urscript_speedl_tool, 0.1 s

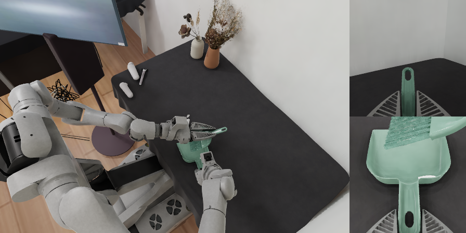R 124 1080 381, -11 89 44, 97 -1 25, 30. L 171 962 518, 97 24 10, 10 1 -100, 19. Camera 1113, 0 85 53, 100 0 0

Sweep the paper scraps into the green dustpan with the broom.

speedl(in_tool([0.012, -0.004, -0.006, 0.00, 0.00, 0.00]), a=5) # right
rq_move(255) # right
speedl(in_tool([0.008, 0.034, 0.258, 0.08, -0.06, -0.05]), a=5) # left
rq_move(255) # left
